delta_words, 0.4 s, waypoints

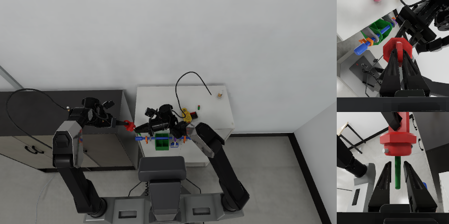R -151 838 400, -97 19 -15, -4 48 88, 22. L -203 802 415, 84 51 15, 53 -74 -41, 6. Camera 958, 1 86 52, 100 -1 0

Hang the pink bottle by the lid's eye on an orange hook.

R right 58 up 8 away 13 tipaway 0 open 11 L left 3 down 1 away 2 tipaway 1 close 6
